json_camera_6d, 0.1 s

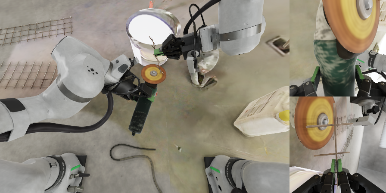R 55 -188 546, -91 12 41, -42 -35 -84, 3. L 5 15 539, 66 43 62, 72 -12 -68, 67. Camera 721, 0 -40 -91
{"right": {"position": [0.055, -0.188, 0.546], "rotation": [-0.042, 0.931, -0.363, -0.420, -0.346, -0.839], "gripper": 0.003}, "left": {"position": [0.005, 0.015, 0.539], "rotation": [0.220, -0.896, 0.386, 0.719, -0.119, -0.685], "gripper": 0.067}}

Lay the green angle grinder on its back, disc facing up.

{"right": {"position": [0.068, -0.209, 0.518], "rotation": [0.057, 0.946, -0.318, -0.452, -0.260, -0.854], "gripper": 0.000}, "left": {"position": [0.004, 0.025, 0.565], "rotation": [0.196, -0.911, 0.362, 0.712, -0.121, -0.692], "gripper": 0.026}}
